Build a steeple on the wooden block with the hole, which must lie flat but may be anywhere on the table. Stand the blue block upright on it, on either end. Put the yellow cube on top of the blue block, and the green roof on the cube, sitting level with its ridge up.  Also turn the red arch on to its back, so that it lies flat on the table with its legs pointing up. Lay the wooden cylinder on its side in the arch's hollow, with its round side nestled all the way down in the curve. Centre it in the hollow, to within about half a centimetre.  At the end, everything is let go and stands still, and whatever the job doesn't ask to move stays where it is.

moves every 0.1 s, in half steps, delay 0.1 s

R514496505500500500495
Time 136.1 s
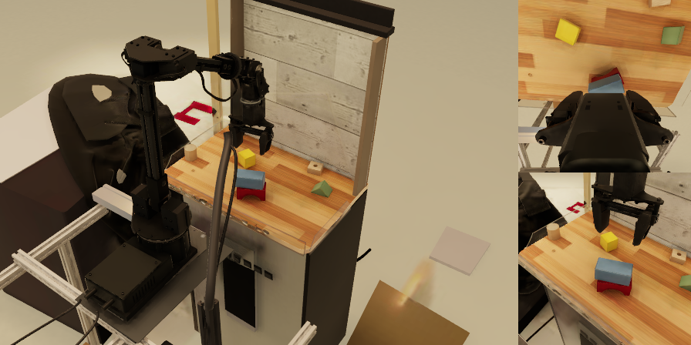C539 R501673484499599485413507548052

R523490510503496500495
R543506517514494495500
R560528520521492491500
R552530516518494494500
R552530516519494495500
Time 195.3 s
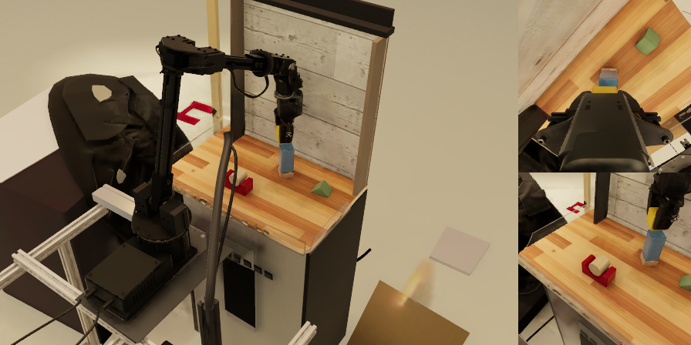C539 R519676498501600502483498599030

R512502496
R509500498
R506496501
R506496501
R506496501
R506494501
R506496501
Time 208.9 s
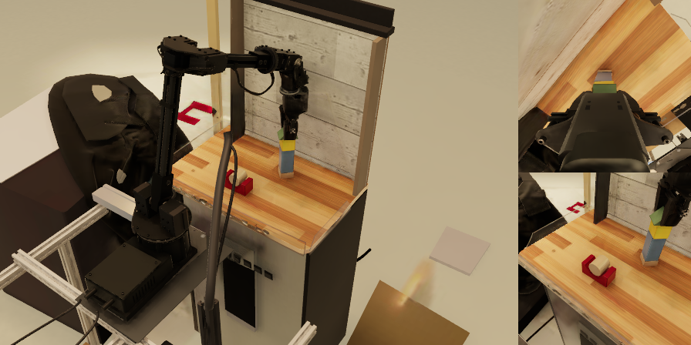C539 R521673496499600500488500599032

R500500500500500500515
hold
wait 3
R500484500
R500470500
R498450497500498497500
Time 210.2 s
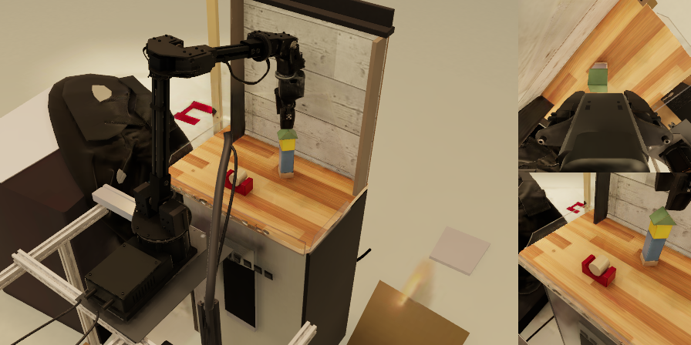C539 R519662493500600502488498599046

R491492484
R491492484
R494492489
R498494494
R499494496
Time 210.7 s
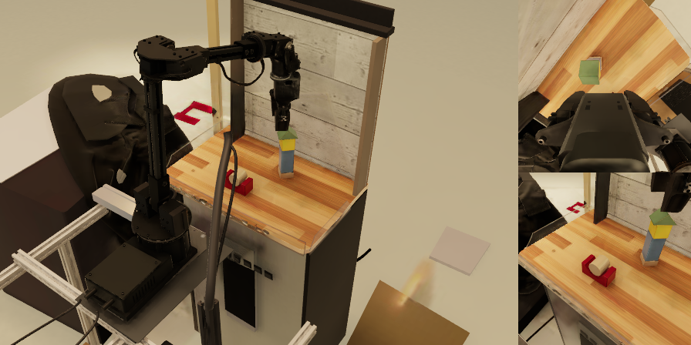C539 R516661490500600501488499599046

R499494498
R500494500
R500496500
R500496497
hold
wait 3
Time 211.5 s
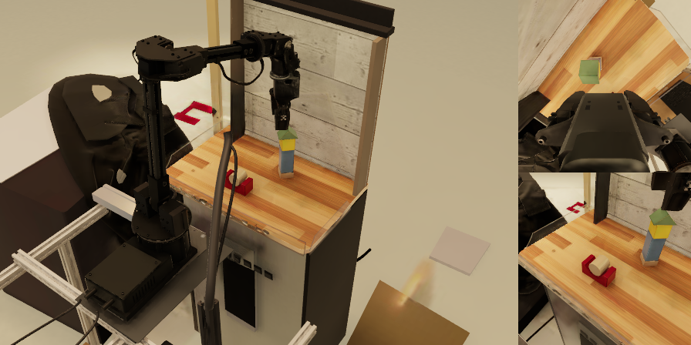C539 R516660490500600502488498599046

hold
hold
hold
hold
hold
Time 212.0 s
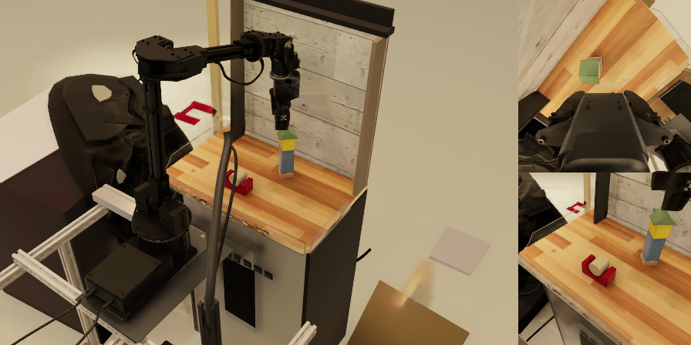C539 R516660490500600502488498599046

hold
hold
hold
hold
hold
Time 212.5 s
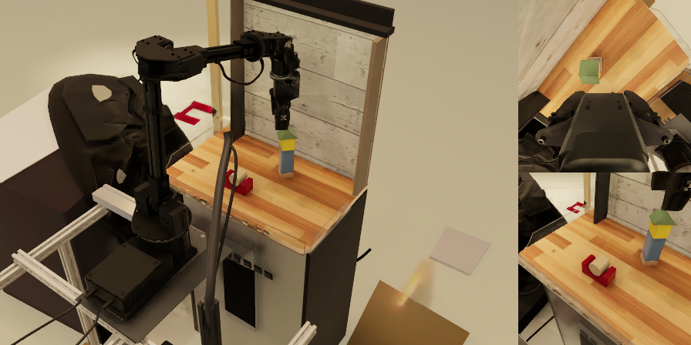C539 R516660490500600502488498599046

done
